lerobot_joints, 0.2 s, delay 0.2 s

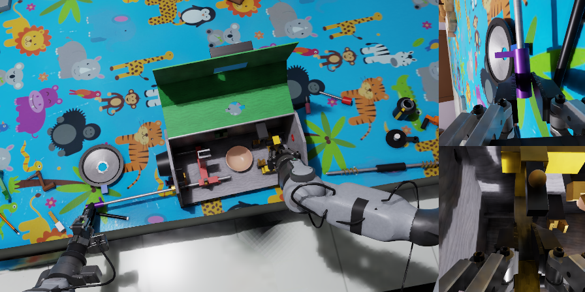R joints -22 51 -51 87 -94 7 -47, 563 -156 309, 70 4 -71, -4 100 1, 16. L joints 19 -32 84 -70 -4 -3 -40, 481 383 273, 85 -21 -48, -50 -3 -87, 16. Camera 105 84 1605, 35 -6 -93, -17 -99 0
{"right_j1.pos": -22.0, "right_j2.pos": 51.0, "right_j3.pos": -51.3, "right_j4.pos": 86.8, "right_j5.pos": -94.0, "right_j6.pos": 6.6, "right_j7.pos": -47.0, "right_grip.pos": 16, "left_j1.pos": 19.3, "left_j2.pos": -31.6, "left_j3.pos": 84.1, "left_j4.pos": -69.8, "left_j5.pos": -3.8, "left_j6.pos": -3.2, "left_j7.pos": -40.4, "left_grip.pos": 16}

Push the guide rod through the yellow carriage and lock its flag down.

{"right_j1.pos": -22.0, "right_j2.pos": 51.0, "right_j3.pos": -51.3, "right_j4.pos": 86.8, "right_j5.pos": -94.0, "right_j6.pos": 6.6, "right_j7.pos": -47.0, "right_grip.pos": 0, "left_j1.pos": 19.2, "left_j2.pos": -32.1, "left_j3.pos": 84.0, "left_j4.pos": -71.1, "left_j5.pos": -4.0, "left_j6.pos": -1.7, "left_j7.pos": -40.3, "left_grip.pos": 0}
